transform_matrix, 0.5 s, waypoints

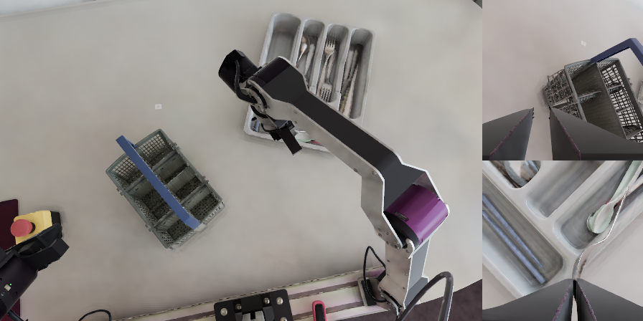R 381 -128 126, 12 -22 -97, -93 -36 -3, 3. L 231 310 222, 63 -18 -76, 15 -93 34, 15. Camera 147 -1 762, 26 -5 -96, -19 -98 0
right matrix: 0.344 -0.931 0.120 0.381 -0.906 -0.363 -0.220 -0.128 0.249 -0.033 -0.968 0.126; gripper: 0.003
left matrix: 0.760 0.152 0.632 0.231 0.331 -0.927 -0.176 0.310 0.559 0.343 -0.755 0.222; gripper: 0.015

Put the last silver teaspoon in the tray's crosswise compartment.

right matrix: 0.242 -0.970 0.038 0.390 -0.878 -0.235 -0.416 -0.171 0.412 0.067 -0.909 0.082; gripper: 0.000
left matrix: 0.760 0.151 0.632 0.231 0.331 -0.927 -0.176 0.309 0.559 0.343 -0.755 0.222; gripper: 0.017
